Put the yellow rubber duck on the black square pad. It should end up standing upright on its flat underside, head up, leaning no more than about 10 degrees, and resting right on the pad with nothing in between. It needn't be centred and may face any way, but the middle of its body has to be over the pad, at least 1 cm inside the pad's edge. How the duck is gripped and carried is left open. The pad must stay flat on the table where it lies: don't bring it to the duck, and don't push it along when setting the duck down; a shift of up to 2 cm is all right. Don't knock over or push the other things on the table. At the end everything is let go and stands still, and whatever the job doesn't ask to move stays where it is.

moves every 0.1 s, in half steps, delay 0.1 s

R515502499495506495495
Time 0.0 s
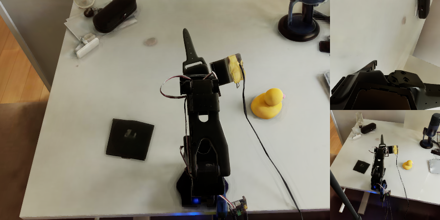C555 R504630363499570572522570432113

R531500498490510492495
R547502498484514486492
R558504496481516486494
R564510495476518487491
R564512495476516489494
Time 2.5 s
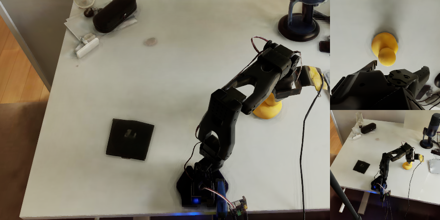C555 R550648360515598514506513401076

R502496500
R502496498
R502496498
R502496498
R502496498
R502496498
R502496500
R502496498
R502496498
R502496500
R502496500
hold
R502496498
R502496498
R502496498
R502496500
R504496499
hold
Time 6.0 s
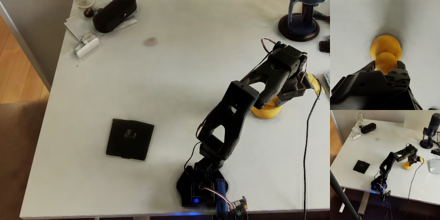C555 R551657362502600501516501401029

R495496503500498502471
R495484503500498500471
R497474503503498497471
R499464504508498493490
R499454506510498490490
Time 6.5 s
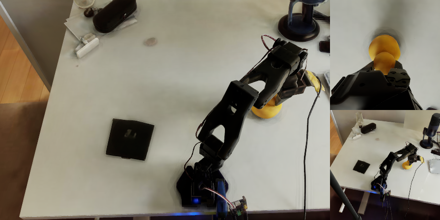C555 R550652362503600502516502401029

R499474506508498493490
R499494504
R497502503
R497502503
R497500503
R497498503
R496500501
R495502503
R497500503
R497500503
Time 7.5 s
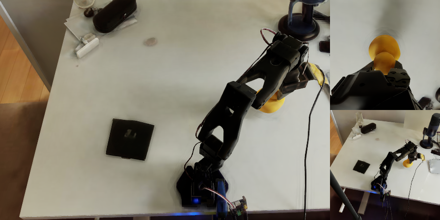C555 R550650362505600504516503401029

R497500503
R497500503
R497500503
R495500503
R497500503
R497500503
R497502503
R497500503
R495500503
R497500503
R497500503
R497500503
R497500503
R497500503
R497500503
R497500503
R497500503
R472498506500492500490
R445496511500486502490
R428494511500484502490
R427498505500486502490
R425498505500484502490
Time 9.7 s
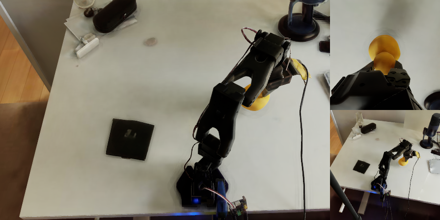C555 R538648364504600505528504404029

R450500504498490502490
R451500502500488502490
R435500498500484502490
R423500498500480502490
R451500498498488502490
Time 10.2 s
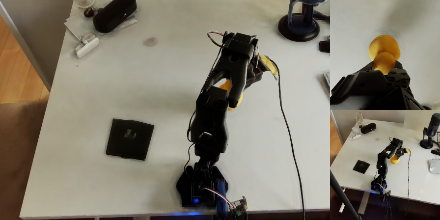C555 R522648364502600504542503409029

R452500496500486502490
R437500491498482502490
R425500488498478502490
R455500492500486500490
R453502490500484500490
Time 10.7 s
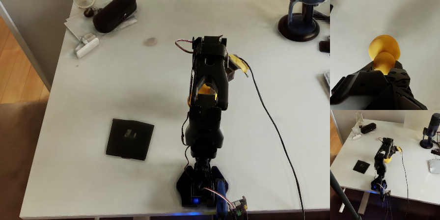C555 R509647363501600504555503417029

R438502485498480502490
R427502480498476502490
R455500488498486500490
R456502485498484500490
R441502479498480500490
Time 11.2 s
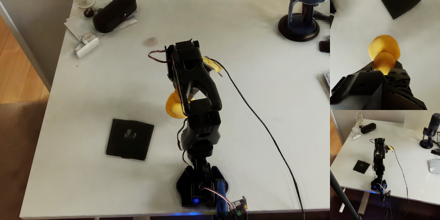C555 R493647359500600504570503429029

R432502475498474500490
R434504474498476500490
R435506470498476500490
R435506470498476500490
R461502483500486500490
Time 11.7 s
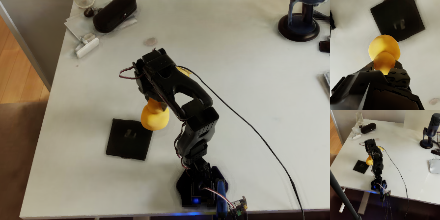C555 R478648352500600501583500445029

R461508481500486500490
R448512475500484500490
R445512472500482500490
R461508481500488500490
R472516486500492500490
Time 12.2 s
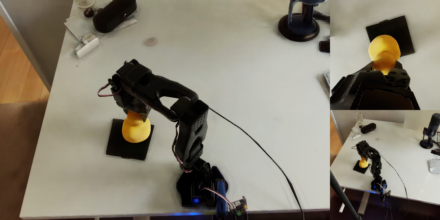C555 R468650347502600500590498457029

R480522490500496500490
R484522488500496500490
R488520489
R493518492
R499518494
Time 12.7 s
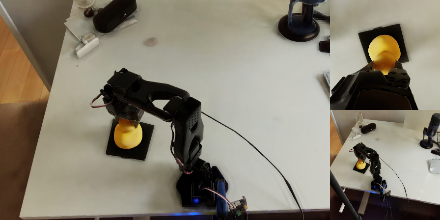C555 R464654346500600502592501460029

R501518496
R499518496
R499514496
R501506494
R501500494
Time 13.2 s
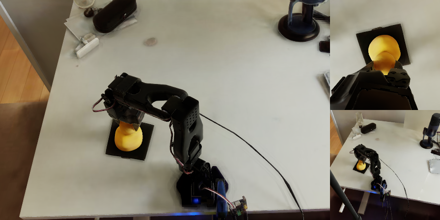C555 R464657346500600502592501460029

R501500494
R499502496
R499502496
R499502496
R499502496
R499502496
hold
R499502496
R499502496
R499502496
R499502496
R499502496
R499502496
R499502496
R499502496
hold
R499502496
R499502496
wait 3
R503502497498498498517
R503500497498498498517
